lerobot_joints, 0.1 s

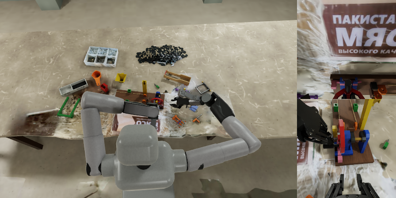R joints 99 80 -115 -99 58 4 48, 429 -209 64, 28 75 -60, 95 -30 6, 27. L joints -117 5 115 -106 11 8 -60, 406 -94 74, 55 -15 -82, 18 98 -5, 13. Camera -122 -22 1145, 48 -1 -88, -5 -100 -1
{"right_j1.pos": 98.5, "right_j2.pos": 79.7, "right_j3.pos": -114.6, "right_j4.pos": -99.1, "right_j5.pos": 58.5, "right_j6.pos": 4.3, "right_j7.pos": 48.0, "right_grip.pos": 38, "left_j1.pos": -117.3, "left_j2.pos": 4.5, "left_j3.pos": 114.9, "left_j4.pos": -106.2, "left_j5.pos": 11.4, "left_j6.pos": 7.7, "left_j7.pos": -59.6, "left_grip.pos": 19}

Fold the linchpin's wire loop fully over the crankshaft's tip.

{"right_j1.pos": 98.5, "right_j2.pos": 79.7, "right_j3.pos": -114.6, "right_j4.pos": -99.1, "right_j5.pos": 58.5, "right_j6.pos": 4.3, "right_j7.pos": 48.0, "right_grip.pos": 39, "left_j1.pos": -117.3, "left_j2.pos": 4.6, "left_j3.pos": 114.9, "left_j4.pos": -106.2, "left_j5.pos": 11.7, "left_j6.pos": 8.0, "left_j7.pos": -59.5, "left_grip.pos": 18}
